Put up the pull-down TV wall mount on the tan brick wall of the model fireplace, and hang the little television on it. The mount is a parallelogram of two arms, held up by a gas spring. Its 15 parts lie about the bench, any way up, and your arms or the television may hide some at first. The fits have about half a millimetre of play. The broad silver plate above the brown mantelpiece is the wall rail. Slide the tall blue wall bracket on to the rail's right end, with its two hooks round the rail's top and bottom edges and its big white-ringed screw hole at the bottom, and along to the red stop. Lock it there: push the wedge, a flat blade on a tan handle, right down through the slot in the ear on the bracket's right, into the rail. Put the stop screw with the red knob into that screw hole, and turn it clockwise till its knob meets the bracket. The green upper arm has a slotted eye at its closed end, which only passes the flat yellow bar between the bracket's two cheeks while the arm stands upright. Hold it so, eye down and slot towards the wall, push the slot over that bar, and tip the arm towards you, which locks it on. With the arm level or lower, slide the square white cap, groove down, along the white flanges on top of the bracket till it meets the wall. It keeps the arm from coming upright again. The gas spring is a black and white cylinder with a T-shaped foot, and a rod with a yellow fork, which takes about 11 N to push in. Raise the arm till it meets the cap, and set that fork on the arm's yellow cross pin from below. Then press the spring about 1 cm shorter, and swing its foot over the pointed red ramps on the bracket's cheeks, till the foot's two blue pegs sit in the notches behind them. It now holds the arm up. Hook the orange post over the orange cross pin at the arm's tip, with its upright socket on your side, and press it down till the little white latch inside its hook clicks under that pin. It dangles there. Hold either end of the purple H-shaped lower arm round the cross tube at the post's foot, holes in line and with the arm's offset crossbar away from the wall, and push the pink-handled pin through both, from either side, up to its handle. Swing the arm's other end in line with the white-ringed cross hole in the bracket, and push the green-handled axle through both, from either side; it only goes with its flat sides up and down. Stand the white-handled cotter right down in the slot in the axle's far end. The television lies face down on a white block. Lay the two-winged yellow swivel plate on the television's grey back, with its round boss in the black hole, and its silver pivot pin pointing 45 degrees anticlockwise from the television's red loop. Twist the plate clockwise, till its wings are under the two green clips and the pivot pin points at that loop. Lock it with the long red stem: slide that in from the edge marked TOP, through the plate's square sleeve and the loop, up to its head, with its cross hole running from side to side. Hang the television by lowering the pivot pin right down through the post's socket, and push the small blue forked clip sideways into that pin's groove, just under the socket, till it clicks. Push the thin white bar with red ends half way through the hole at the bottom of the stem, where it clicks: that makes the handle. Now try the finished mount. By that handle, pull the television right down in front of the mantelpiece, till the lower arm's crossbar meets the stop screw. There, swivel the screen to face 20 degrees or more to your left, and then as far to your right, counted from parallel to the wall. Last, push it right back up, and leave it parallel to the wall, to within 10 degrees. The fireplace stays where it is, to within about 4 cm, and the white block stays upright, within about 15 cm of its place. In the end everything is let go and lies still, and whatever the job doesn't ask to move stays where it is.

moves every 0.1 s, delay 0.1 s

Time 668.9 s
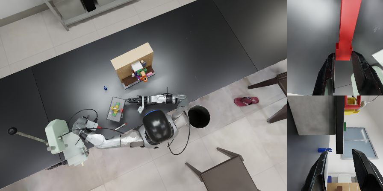C578 R469778301400499496501400502032e561768301 L398787267477597508465499406022e439733238

R494501501
R493501501
R493500500
R494501501
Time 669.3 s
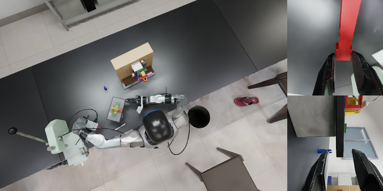C578 R467778300400499496501400502032e559768301 L398787267477597508465499406021e439733238

R494501501
R495501501
R495500501
R495500500
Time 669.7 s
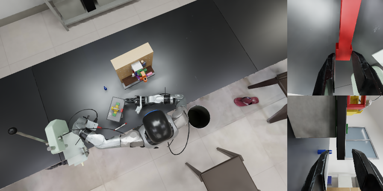C578 R465778301400499496501400502032e557768301 L398787267477597508465499406021e439733238

R494500501
R494500501
R494500501
R494500500
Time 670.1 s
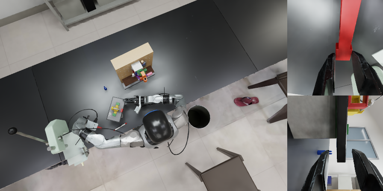C578 R464778301400499496501400501032e556768301 L398787267477597508465499406021e439733238

R494501500
R496500501500501500468
R497500502501501499468
R498500501501500500482
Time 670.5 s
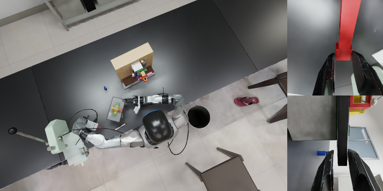C578 R462778301400499497501400501015e555769301 L398787267477597508465499406021e439733238

R499501500500500499490
R499501501500500499490
R499501500500500499489
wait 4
R499494500 L502490507503501501490
R499486500 L503481514505501501490
